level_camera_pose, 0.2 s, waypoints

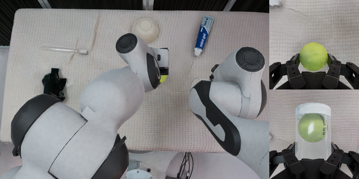R 277 938 218, 1 100 -1, -4 -1 -100, 71. L 91 1037 309, 35 94 -1, -4 1 -100, 59. Camera 1090, 0 97 23, 100 0 0
R569734304501600499496499400071 L523759327535594499496501400059

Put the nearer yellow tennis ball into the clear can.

R569734304499600500496500400031 L523742324545589498496500400019
